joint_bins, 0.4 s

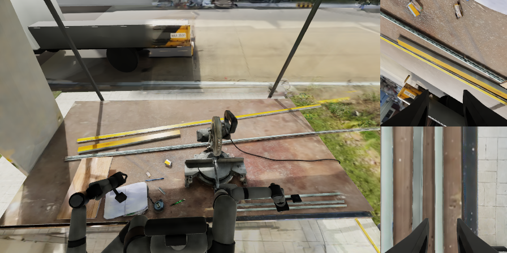R joints -29 -5 95 -94 -32 67 -3, 191 -622 78, -2 -48 -88, -100 3 1, 25. L joints 45 62 88 -133 -5 -64 -66, 328 323 306, 63 -22 -74, -24 86 -45, 32. Camera -119 -39 1187, 68 -3 -73, -6 -100 -1

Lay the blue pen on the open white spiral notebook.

126 128 120 113 117 147 120 74 117 125 82 150 108 132 144 92
